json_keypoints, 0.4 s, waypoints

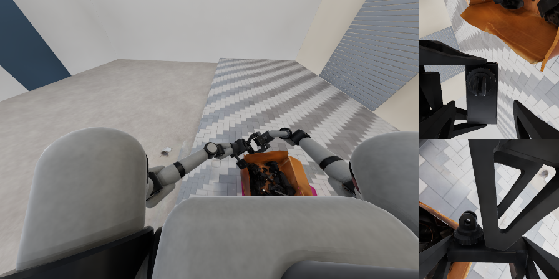R 501 -179 441, -2 63 -77, 79 48 38, 66. L 492 -151 447, 39 -80 -46, 9 53 -84, 55. Base. Camera 64 59 964, 69 -1 -72, 0 -100 0
{"right": {"points": [502.9, -255.1, 533.9, 467.3, -199.7, 424.8, 534.8, -158.3, 457.4]}, "left": {"points": [444.9, -55.1, 501.6, 495.7, -130.8, 415.0, 488.6, -170.8, 478.6]}, "base": [0.0, 0.0, 0.000]}

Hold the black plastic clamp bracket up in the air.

{"right": {"points": [502.9, -255.2, 533.8, 483.4, -189.9, 432.5, 518.7, -168.3, 449.5]}, "left": {"points": [452.8, -74.4, 492.1, 503.7, -149.6, 404.9, 496.5, -190.3, 469.4]}, "base": [-0.1, -0.2, 0.000]}
